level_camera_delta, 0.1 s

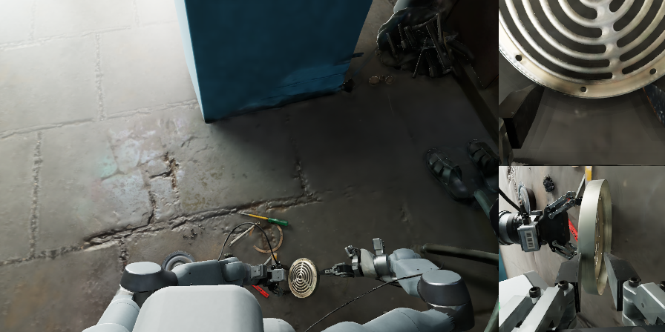R 286 1333 251, -82 58 -1, 58 82 2, 22. L 187 1444 245, 78 63 2, 2 0 -100, 82. Camera 1453, 1 89 46, 100 -2 0

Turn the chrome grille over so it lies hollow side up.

R488492497499500512502 L499497498500500498498
